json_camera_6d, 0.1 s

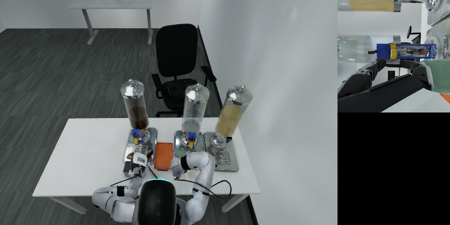R 119 243 1002, 37 -72 59, 2 64 77, 31, tips 12 110 169, 8 161 177, -1 112 104, -22 117 102, -41 127 102. L -182 346 1055, -11 64 76, 10 -76 64, 84, tips 13 88 167, 18 192 177, 17 112 102, 38 117 97, 57 126 94. Camera 1108, 0 -65 -76
{"right": {"position": [0.119, 0.243, 1.002], "rotation": [0.930, 0.272, -0.247, 0.017, 0.639, 0.769], "gripper": 0.031, "thumb": [0.012, 0.110, 0.169], "index": [0.008, 0.161, 0.177], "middle": [-0.001, 0.112, 0.104], "ring": [-0.022, 0.117, 0.102], "little": [-0.041, 0.127, 0.102]}, "left": {"position": [-0.182, 0.346, 1.055], "rotation": [-0.989, -0.147, -0.014, 0.103, -0.758, 0.644], "gripper": 0.084, "thumb": [0.013, 0.088, 0.167], "index": [0.018, 0.192, 0.177], "middle": [0.017, 0.112, 0.102], "ring": [0.038, 0.117, 0.097], "little": [0.057, 0.126, 0.094]}}

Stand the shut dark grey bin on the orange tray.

{"right": {"position": [0.119, 0.243, 1.002], "rotation": [0.930, 0.272, -0.247, 0.017, 0.640, 0.769], "gripper": 0.038, "thumb": [0.012, 0.110, 0.169], "index": [0.008, 0.161, 0.177], "middle": [-0.001, 0.112, 0.104], "ring": [-0.022, 0.117, 0.102], "little": [-0.041, 0.127, 0.102]}, "left": {"position": [-0.183, 0.352, 1.061], "rotation": [-0.990, -0.144, -0.016, 0.098, -0.752, 0.651], "gripper": 0.090, "thumb": [0.013, 0.088, 0.167], "index": [0.018, 0.192, 0.177], "middle": [0.017, 0.112, 0.102], "ring": [0.038, 0.117, 0.097], "little": [0.057, 0.126, 0.093]}}
